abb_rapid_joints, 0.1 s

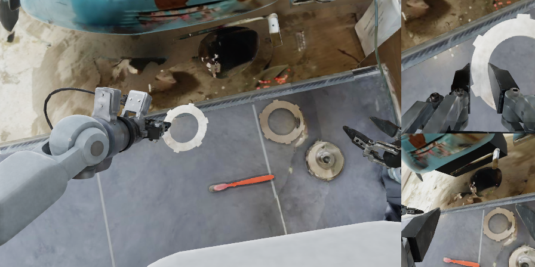R joints -119 52 48 107 57 -10 -32, 286 -303 261, 73 49 -47, 23 -83 -51, 82. L joints 37 -43 40 -95 -82 31 -15, 377 73 112, 25 -47 -85, -38 -85 36, 19. Camera 114 31 1194, 21 -3 -98, -15 -99 0
T_ROB_R: MoveAbsJ [-119.0,52.2,48.4,107.2,57.0,-9.8,-32.4], vmax, fine, tool0;
T_ROB_R: g_MoveTo 82.2;
T_ROB_L: MoveAbsJ [37.1,-43.1,40.3,-94.6,-82.2,30.6,-15.2], vmax, fine, tool0;
T_ROB_L: g_MoveTo 18.9;

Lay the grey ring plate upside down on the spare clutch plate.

T_ROB_R: MoveAbsJ [-118.1,51.9,48.3,105.3,62.7,-12.7,-36.5], vmax, fine, tool0;
T_ROB_R: g_MoveTo 75.4;
T_ROB_L: MoveAbsJ [36.9,-41.7,40.7,-96.6,-86.9,28.3,-12.9], vmax, fine, tool0;
T_ROB_L: g_MoveTo 0.0;
